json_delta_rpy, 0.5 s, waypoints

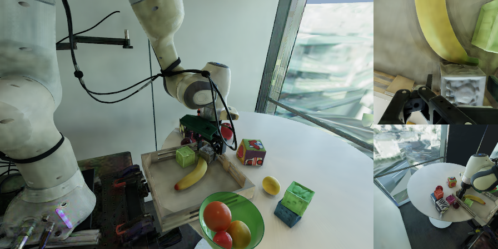R 481 57 38, -2 1 -100, -39 92 2, 79. Camera 183 -449 488, 33 81 -48, 93 -36 3

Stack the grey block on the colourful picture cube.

{"arm": {"position": {"x": 4.0, "y": -1.7, "z": -1.2}, "rotation": {"roll": -0.8, "pitch": -1.4, "yaw": 0.2}, "grip": 0.30}}
